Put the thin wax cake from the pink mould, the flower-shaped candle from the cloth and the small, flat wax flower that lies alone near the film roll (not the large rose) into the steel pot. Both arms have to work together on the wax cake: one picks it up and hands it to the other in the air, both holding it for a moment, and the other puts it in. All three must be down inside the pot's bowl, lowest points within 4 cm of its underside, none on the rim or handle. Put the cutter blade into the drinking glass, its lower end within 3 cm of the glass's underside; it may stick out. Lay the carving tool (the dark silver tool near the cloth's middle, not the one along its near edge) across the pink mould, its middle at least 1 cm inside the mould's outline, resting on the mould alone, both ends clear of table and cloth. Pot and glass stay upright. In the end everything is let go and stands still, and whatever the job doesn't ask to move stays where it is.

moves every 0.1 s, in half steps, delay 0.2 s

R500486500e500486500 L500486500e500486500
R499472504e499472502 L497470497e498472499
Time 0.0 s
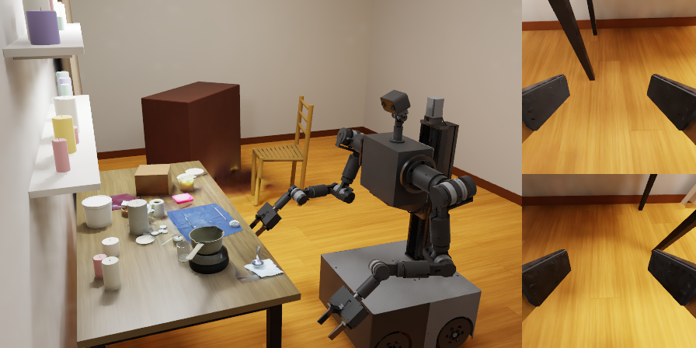C521 R485796806431569478470499595086e601751850 L558804622429567477469500595086e679754656 E500524

R498464506e499464502 L497462497e498464499
R499464504e499464502 L499462497e498464499
R499464502e499464502 L499462497e498464499
R499464502e499464502 L499462497e498464499
R501464503e500464500 L499462497e498464499
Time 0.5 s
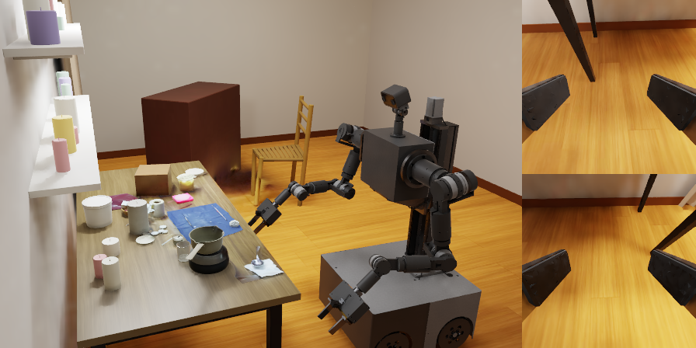C521 R486789807431569478470499595086e601745850 L558798622429567477469500595086e679748656 E500524

R501464503e502464501 L498462499e498464499
R500464500e500462500 L499462497e498464499
R500464500e500462500 L499462497e498464499
R499464502e500464500 L499462497e498464499
R499464502e499464502 L499462497e498464499
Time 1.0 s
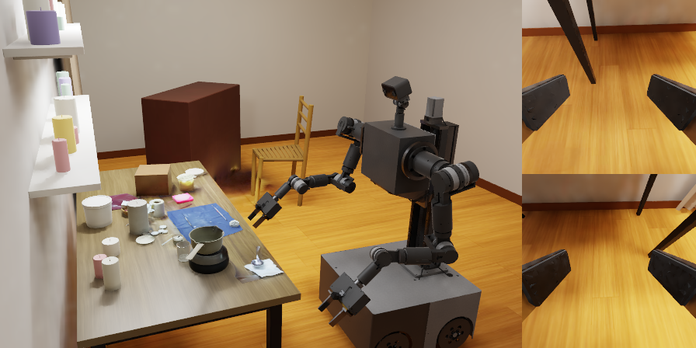C521 R485780806431569478470499595086e601737850 L558789622429567477469500595086e679740656 E500524

R499464502e499464502 L498462499e498464499
R499464502e500464500 L498462499e498464499
R500464500e500464500 L499462497e498464499
R500464500e500464500 L499462497e498464499
R499464502e500464500 L499464497e498464499
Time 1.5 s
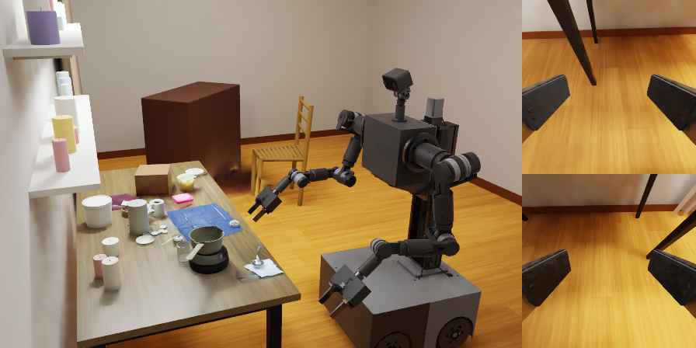C521 R485772806431569478470499595086e601728850 L558780622429567477469500595086e679731656 E500524

R499464502e500462500 L499462497e498464499
R500464500e499462502 L499462497e498464499
R500464500e499464502 L499462497e497464501
R499464502e500464500 L499462497e497464501
R499464502e500464500 L499462497e498464499
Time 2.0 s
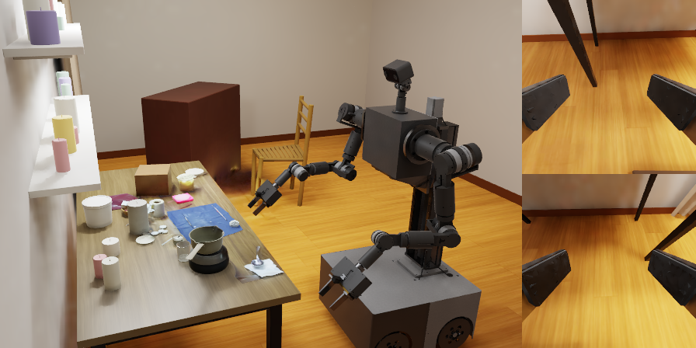C521 R485763806431569478470499595086e601719850 L558772622429567477469500595086e679722656 E500524

R500464500e500464500 L498462499e498464499
R500464500e500464500 L498462499e498464499
R499464502e500464500 L499462497e498464499
R499464502e500464500 L499462497e498464499
R500464500e500464500 L499462497e498464499
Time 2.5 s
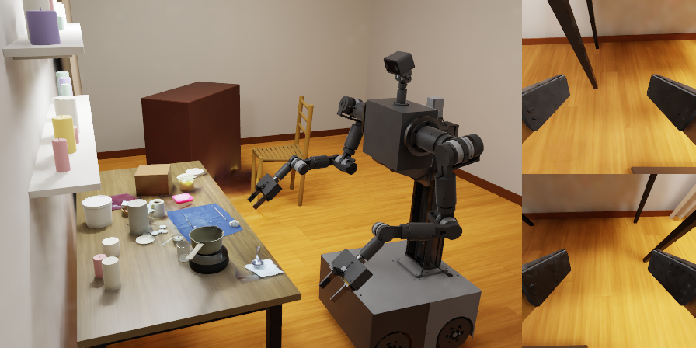C521 R485754806431569478470499595086e601710850 L558763622429567477469500595086e679713656 E500524

R500462500e500462500 L499462497e498462499
R499464502e499462502 L499464497e498462499
R499464502e499464502 L499462497e498464499
R501464503e500464500 L499462497e498464499
R500464500e500464500 L498464499e498464499
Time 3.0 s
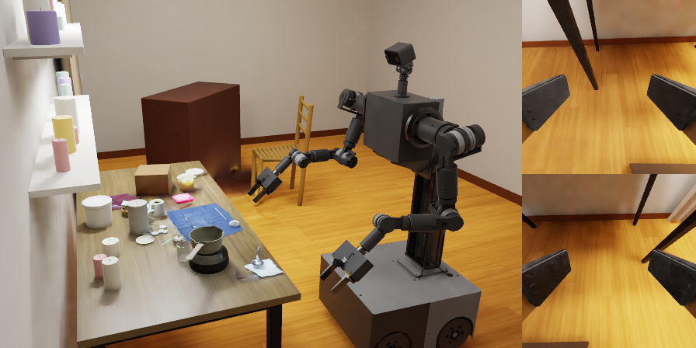C521 R485745806431569478470499595086e601702850 L558754622429567477469500595086e679705656 E500524

R500466500e500466500 L498466499e498466499
R499480502e500482500 L499478497e498482499
R499494502e500494500 L499492497e498494499
Re499498502 Le498498499
Re499498502 Le498500499
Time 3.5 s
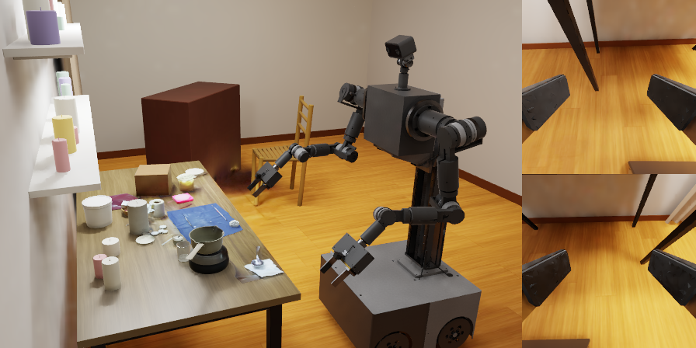C521 R485739806431569478470499595086e601695850 L558747622429567477469500595086e679698656 E500524

Re500500500 Le498500499
L499498497
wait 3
R501498503e500498500
R501498509497506497500e499498504
R500500519492512493500e495498509
R501500530489516490500e493496515
R505500537485520487500e492496518
R506498546484524484500e491494522
R508496551482530484500e487492525
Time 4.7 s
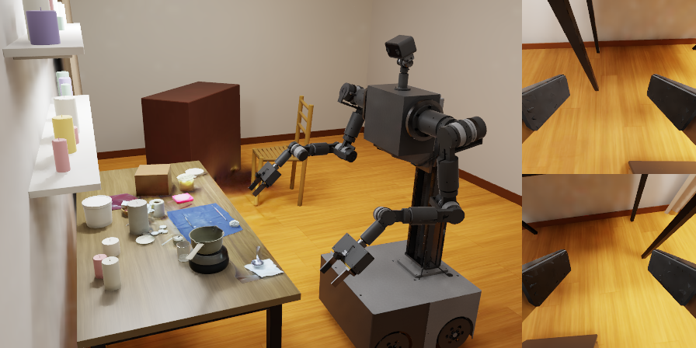C521 R486739811433572480479507597086e600694852 L558747622429567477469500595086e679698656 E500524

R512494554479534480500e486492529
R515492557477536480500e485490533
R516488560475540479500e484488535
R522486560476542477500e484486537
R527482559475542475500e483484539
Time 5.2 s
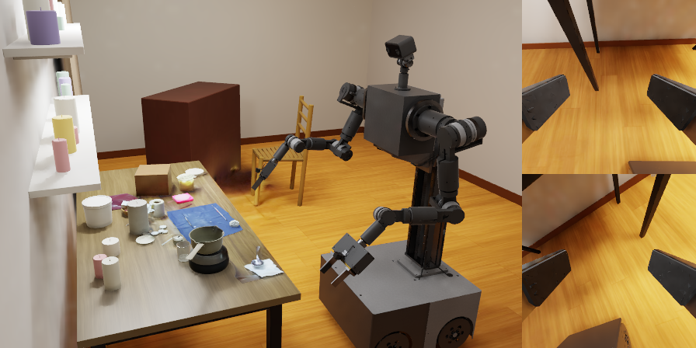C521 R489738825441579485512527595086e596692860 L558747622429567477469500595086e679698656 E500524

R531478559475544475500e483482539
R536474558476546475500e484480541
R541470555478546476500e486478542
R546466553479544474500e486478542
R549464550481544475500e486476542
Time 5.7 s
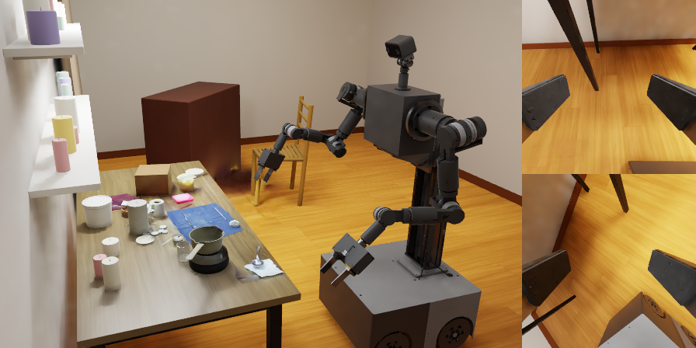C521 R498733840455589487557539572086e592688870 L558747622429567477469500595086e679698656 E500524

R551462548483546475500e488474542
R556460548487544477500e491472541
R556456546489542475500e491472539
R559456545491540476500e490472537
R559454545494538479500e494472536
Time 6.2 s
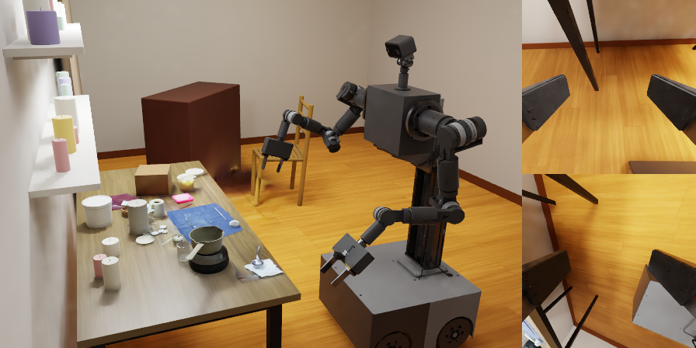C521 R511724853472595488589530534086e589682881 L558747622429567477469500595086e679698656 E500524

R560456543498536480500e497472535
R558458542500534481500e498472533
R556458542501532484500e498474531
R553460538502530486500e499476527
R549464535504526487500e500476525
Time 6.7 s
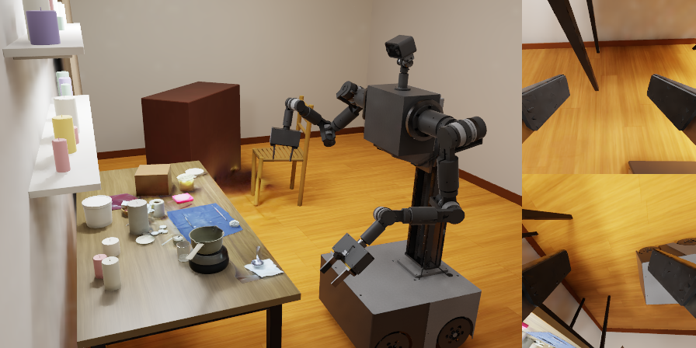C521 R527713864487599492599513500086e588675889 L559747622429567477469500595086e679698656 E500524

R546466532504522487500e499478521
R541470530506520489500e500482519
R534474526504516493500e503484516
R527480521504512495500e502488513
R518486514504510495500e501490509
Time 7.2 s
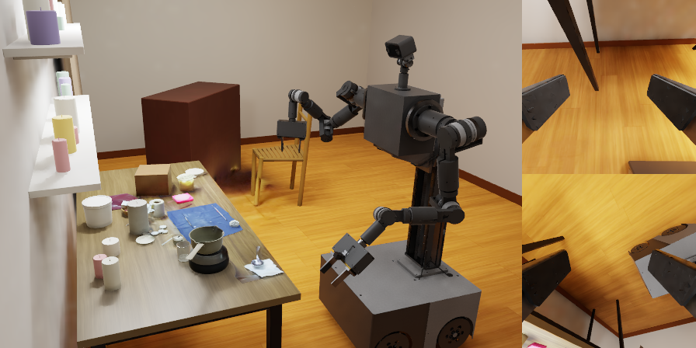C521 R539704872498600497597502477086e588670895 L559747622429567477469500595086e679698656 E500524

R510492508503506497500e501494504
R503496503e501498503
hold
hold
hold
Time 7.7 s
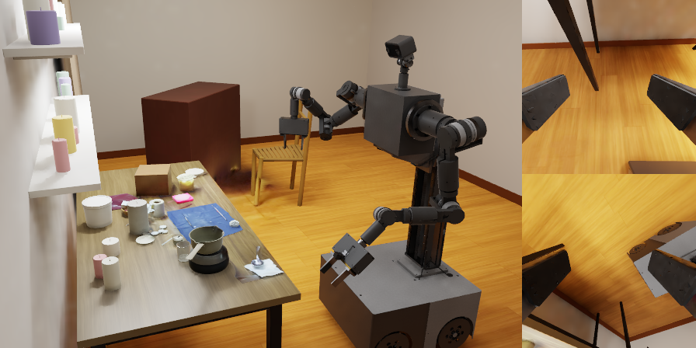C521 R542702875500600499596500471086e588668897 L559747622429567477469500595086e678698656 E500524

hold
L494496506502500501500e496500499
L476486522511500504500e483498494
L455474542521498507500e467498491
L434458565531498508500e449496488
L419442587539500509500e436492483
L412428608546504509500e425486479
L411412629551508506500e415480476
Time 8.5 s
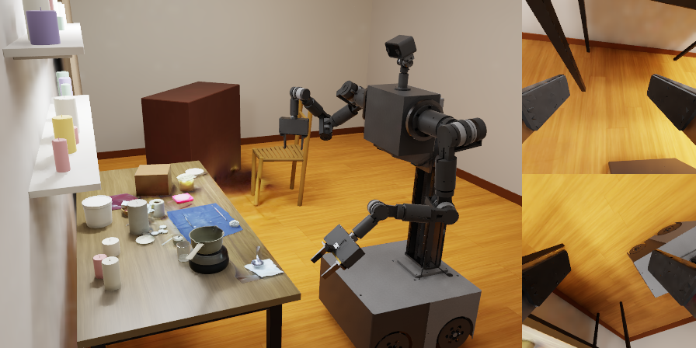C521 R542701875500600499596500471086e588668897 L548741633426567488468481593086e671697653 E500524

L418396646552512502500e407472476
L433384659549518497500e403464476
L456378666547522492500e403454476
L481376666542526487500e405446475
L508380661535528482500e408438478
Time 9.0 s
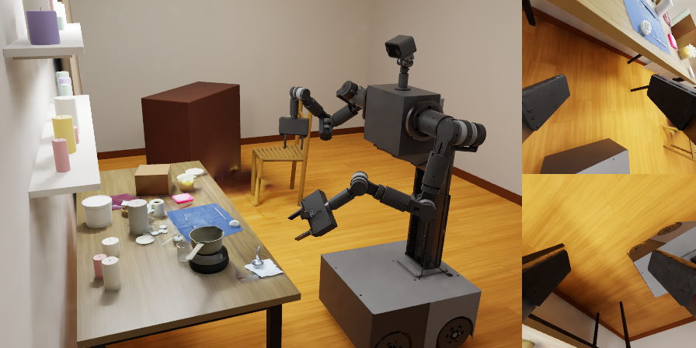C521 R542701875500600499596500471086e588668897 L528716670427563526476441577086e648690647 E500524

L533386650526530477500e414432480
L553400633519530475500e420426482
L568412613511530474500e429426485
L576430590504528474500e441428489
L576444569499524477500e451432490
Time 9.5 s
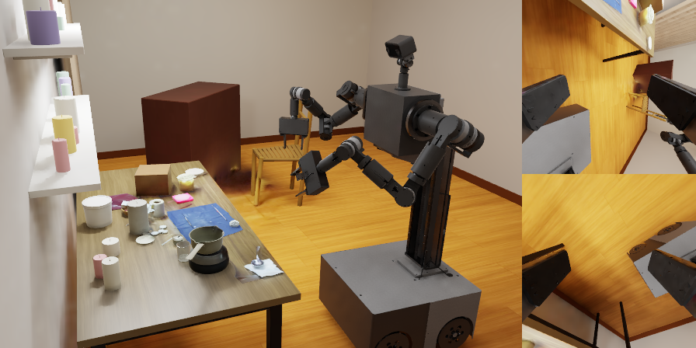C521 R542701875500600499596500471086e588668897 L535688709451564559479426564086e626674642 E500524

L572458549494518479500e461440491
L563470533493514483500e470450494
L546480519494512487500e480464498
L528488511496506492500e488478498
L511494506e496490499
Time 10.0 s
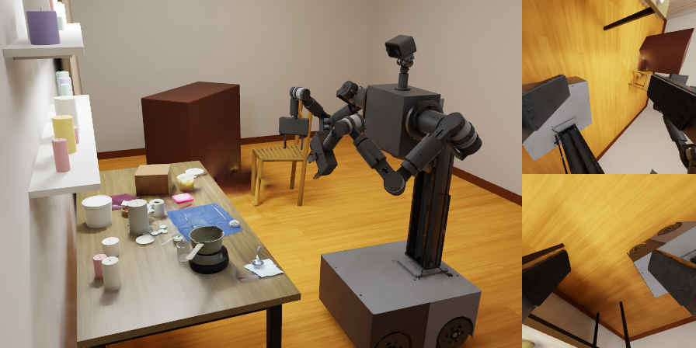C521 R542701875500600499596500471086e588668897 L553676724476573564476432569086e615659640 E500524

hold
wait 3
B505502502
B509503502
B514505503
B517506503
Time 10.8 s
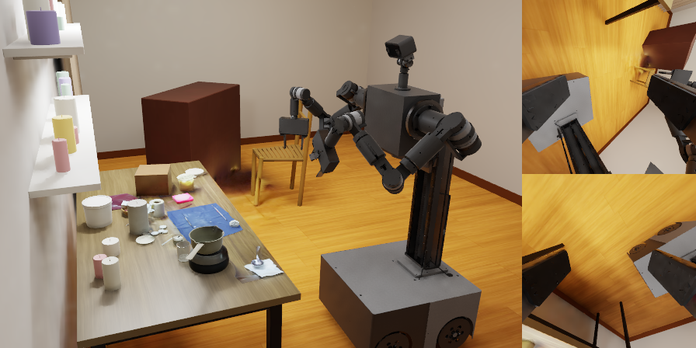C521 R542701875500600499596500471086e587668897 L556675725479574564476433570086e613657640 E500524

B518507503
B518508503
B518508503
B518508503
B519507503
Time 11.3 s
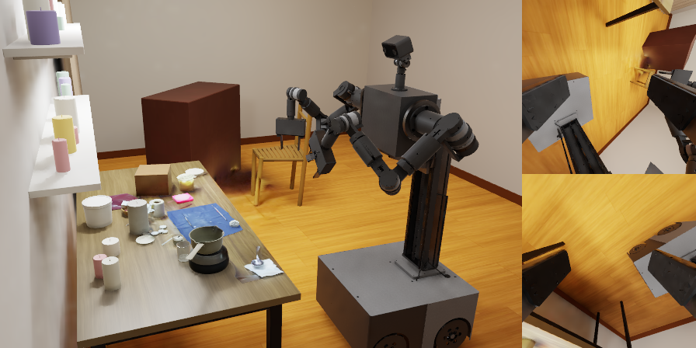C521 R537701871500600499596500472086e582668893 L552675721479574564475433570086e610657637 E500524

B519507503
B519507503
B519507503
B518508503
B518508503
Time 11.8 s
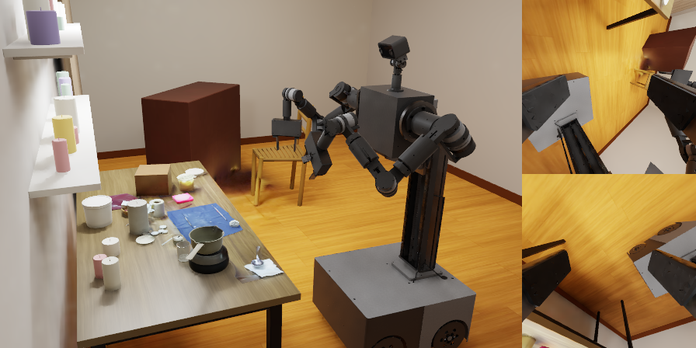C521 R531701866500600499596500472086e576668888 L546675716478574563475433570086e605657632 E500524

B518508503
B518507503
B519507503
B519507503
B519508503
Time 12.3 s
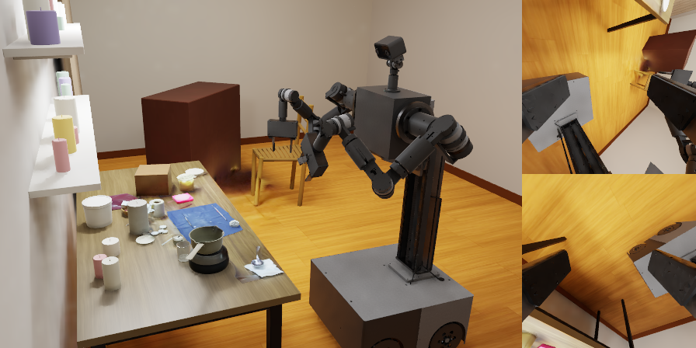C521 R526701862500600499596500473086e571668884 L542675712478574563474433570086e602657628 E500524

B518508503
B518508503
B518507503
B518507503
B519507503
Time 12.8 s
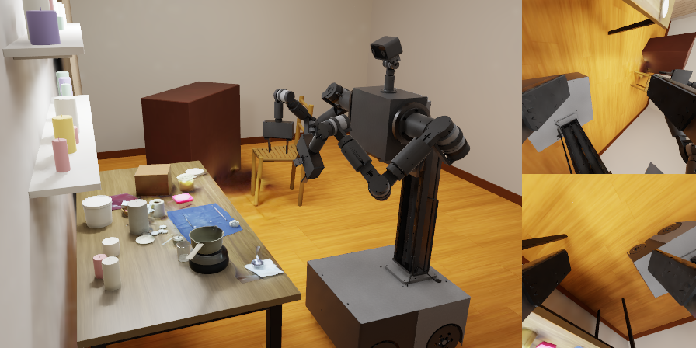C521 R520701857500600499596500474086e565668880 L538675707477574563474433569086e598657624 E500524

B519507503
B519508503
B518508503
B518508503
B518507503
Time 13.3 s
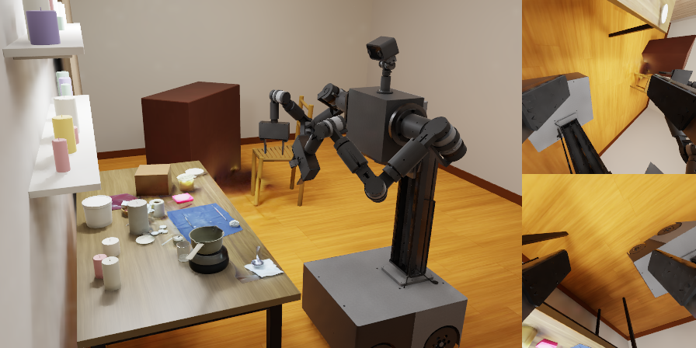C521 R514701852500600499597500474086e559668875 L533675703477574563474433569086e593657619 E500524

B518507503
B519507503
B519507503
B519508504
B518508504
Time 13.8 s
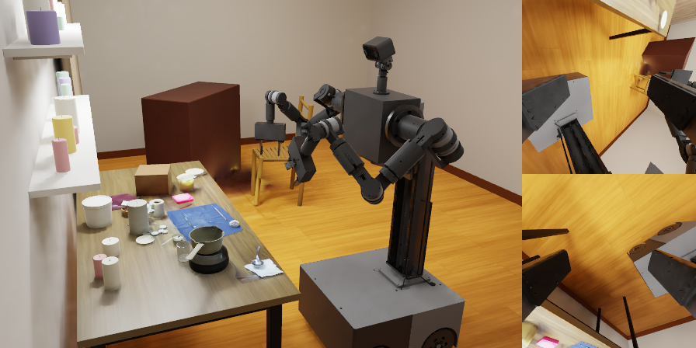C521 R509701847500600499597500475086e554668871 L529675698476574563473433569086e590657615 E500524

B518508503
B518507503
B518507503
B519507503
B519507503
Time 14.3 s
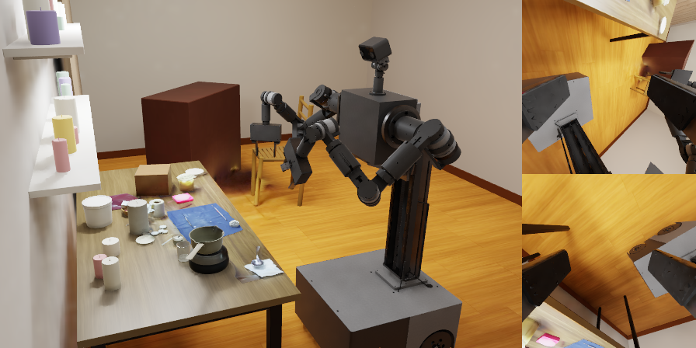C521 R503701842500600499597500476086e548668866 L524675693476574563473433569086e586657611 E500524

B519508503
B519508503
B518508503
B518508503
B518507503
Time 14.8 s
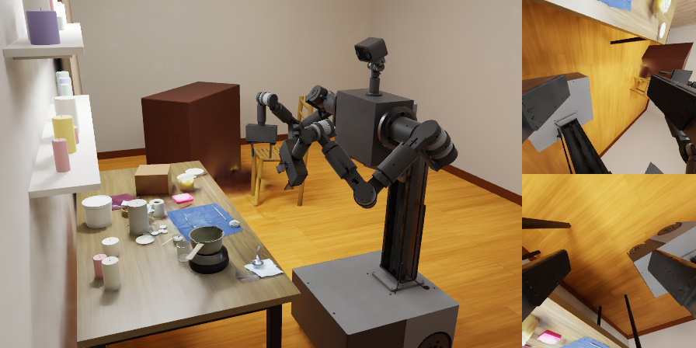C521 R498701837500600499597500476086e542668861 L520675688475574563472433569086e582657606 E500524

B518507503
B518507503
B519507503
B519507503
B519508503
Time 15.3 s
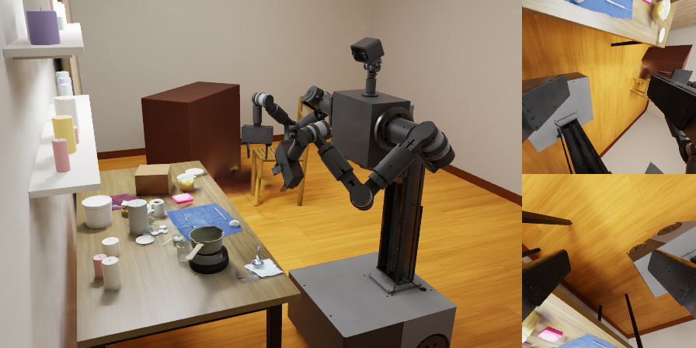C521 R492701832500600499597500477086e537668857 L516675683475574562472433568086e578657602 E500524

B519508503
B518508503
B518507503
B518507503
B518507504
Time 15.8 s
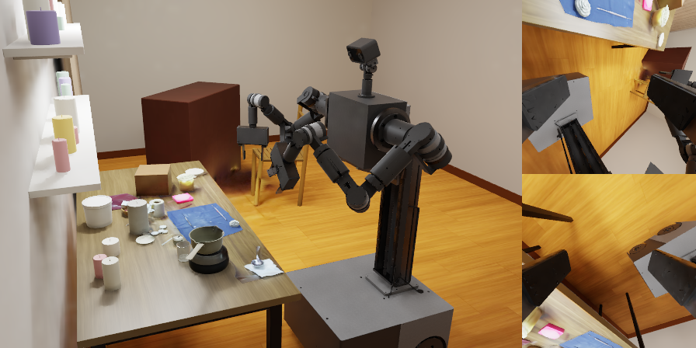C521 R487701827500600499598500478086e531668852 L511675678475574562471433568086e574657597 E500524

B519507503
B519508503
B519508503
B519508503
B518507503
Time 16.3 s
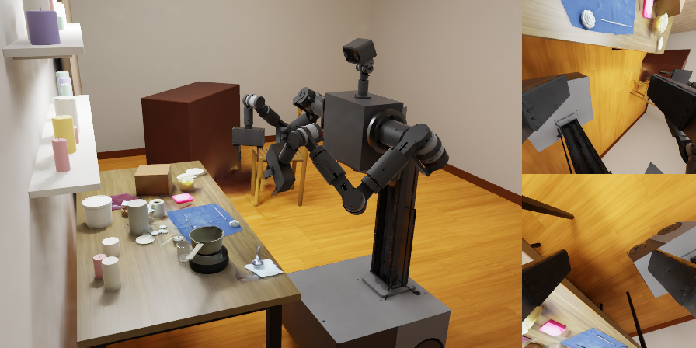C521 R482701822500600499598500479086e525668847 L507675673474574562471433568086e571657593 E500524

B518507503
B518507503
B518507503
B519508503
B519508503
